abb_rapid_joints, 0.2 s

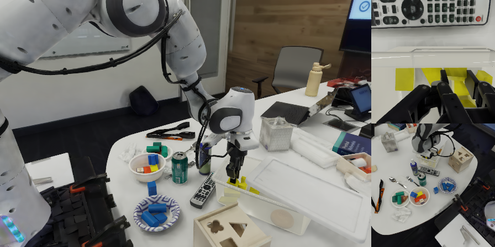R joints 4 58 -6 -95 8 153 56, 654 -16 62, 0 0 -100, 89 46 0, 30. Camera 142 -521 628, 46 77 -44, 86 -51 -1
MoveAbsJ [4.0,57.8,-5.5,-94.6,7.5,152.7,55.7], vmax, fine, tool0;
g_MoveTo 29.6;

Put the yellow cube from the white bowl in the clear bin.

MoveAbsJ [4.2,57.7,-5.6,-94.8,7.5,152.7,55.7], vmax, fine, tool0;
g_MoveTo 4.4;
